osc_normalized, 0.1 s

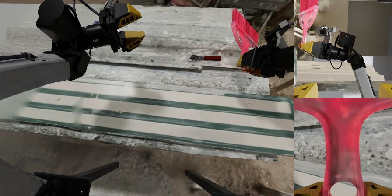R 434 -283 138, 32 50 -80, -8 -83 -55, 29. L 455 58 263, 25 -96 7, 3 8 100, 49. Camera 150 -3 513, 37 7 -93, 9 -100 -5

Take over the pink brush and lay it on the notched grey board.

[0.031, -0.115, -0.056, -0.142, 0.010, 0.004, 1.00, 0.000, 0.000, 0.000, 0.000, 0.000, 0.000, -0.05]
